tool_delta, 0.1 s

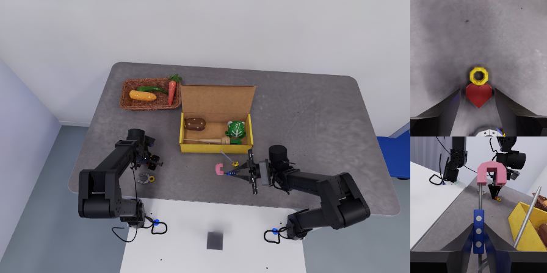R 122 853 334, -98 20 -3, -9 -33 94, 14. L -232 945 419, 9 97 24, 94 0 -35, 46. Camera 957, 1 86 50, 100 -2 0

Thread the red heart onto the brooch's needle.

R500500500500500500486 L500500502500500500488
